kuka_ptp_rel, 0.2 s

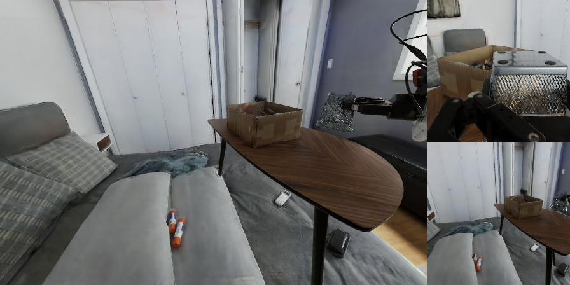R joints -7 4 -36 -144 100 91 33, 521 -124 133, 78 62 0, 62 -78 -1, 78. Camera 130 441 257, 87 -27 -41, -31 -95 -4

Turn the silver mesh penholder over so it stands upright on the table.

PTP_REL {A1 -0.37, A2 -0.42, A3 -0.28, A4 -0.12, A5 -0.98, A6 -0.54, A7 -3.29}
GRIP(49.9)
